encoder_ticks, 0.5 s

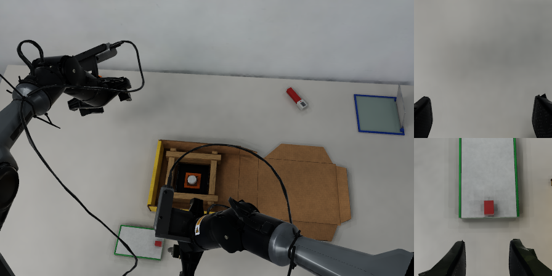R joints 59 94 -50 29 26 -52, 147 41 94, 2 49 -87, 100 -5 -1, 30. L joints -4 112 -86 -14 47 -18, 458 221 116, 34 -18 -93, 30 -91 28, 70. Camera 14 -31 821, 45 3 -89, 6 -100 0
2718,3113,1482,2380,2346,1457,30,2002,3321,1072,1892,2583,1839,70

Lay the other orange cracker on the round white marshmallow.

2718,3112,1482,2380,2346,1457,30,2067,3423,910,1905,2592,2063,63
